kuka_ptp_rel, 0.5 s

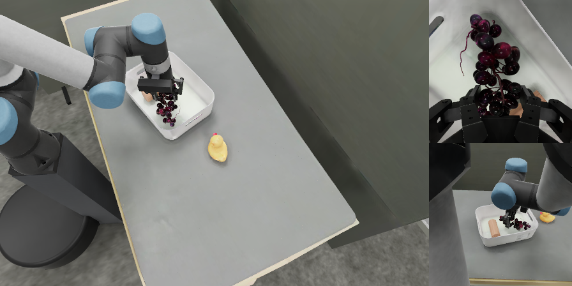R joints -178 -83 128 -135 -90 98, 423 151 77, 0 0 -100, -99 10 0, 52. Camera 545 -424 858, 3 45 -89, 100 -6 0

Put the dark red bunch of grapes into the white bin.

PTP_REL {A1 0.01, A2 3.26, A3 1.28, A4 -4.54, A5 0.00, A6 0.01}
GRIP(12.4)
